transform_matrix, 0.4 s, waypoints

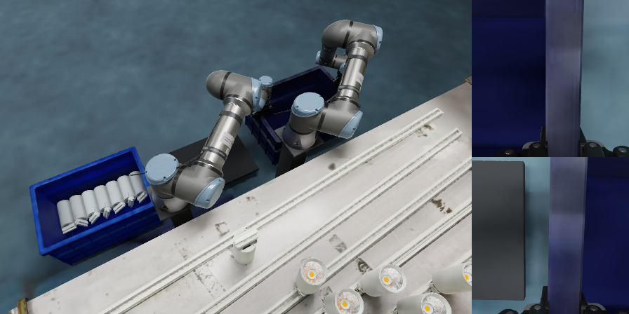R -391 371 371, 0 0 -100, 2 100 0, 27. L -378 951 375, 0 0 -100, 2 100 1, 27. Camera 570 -327 1803, -47 25 -85, 48 88 0
right matrix: -1.000 0.021 -0.005 -0.391 0.021 1.000 -0.004 0.371 0.005 -0.004 -1.000 0.371; gripper: 0.027
left matrix: -1.000 0.017 0.005 -0.378 0.017 1.000 0.005 0.951 -0.005 0.005 -1.000 0.375; gripper: 0.027

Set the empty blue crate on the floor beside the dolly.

right matrix: -1.000 0.021 -0.007 -0.385 0.021 1.000 -0.001 0.427 0.007 -0.002 -1.000 0.288; gripper: 0.000
left matrix: -1.000 0.016 0.001 -0.372 0.016 1.000 0.007 1.007 0.000 0.007 -1.000 0.294; gripper: 0.000
